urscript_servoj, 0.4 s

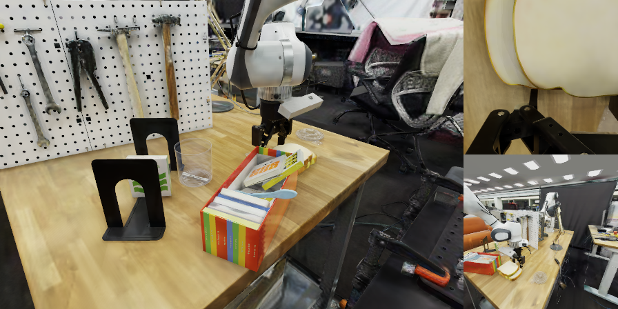R joints 37 53 -37 -112 55 145 -37, 574 -33 12, -2 -1 -100, 4 100 -1, 76. Camera 132 528 392, 65 -59 -48, -68 -74 -1
servoj([0.6423, 0.9314, -0.6545, -1.9569, 0.9663, 2.5259, -0.6522])
rq_move(35)

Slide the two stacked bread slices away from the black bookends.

servoj([0.6547, 0.7672, -0.5689, -2.1833, 0.9786, 2.6847, -1.1326])
